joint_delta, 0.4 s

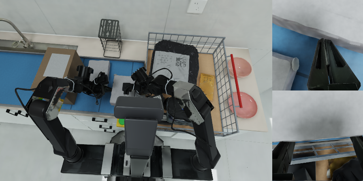R joints 50 120 -93 29 -4 -44, 313 24 125, 25 38 -89, 97 -4 25, 72. L joints -11 100 -47 1 -39 51, 316 168 127, 22 -69 -68, -95 -32 2, 0. Camera -41 2 936, 41 3 -91, 6 -100 0

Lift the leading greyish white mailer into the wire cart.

R463448459548550476501 L422489400537512428500
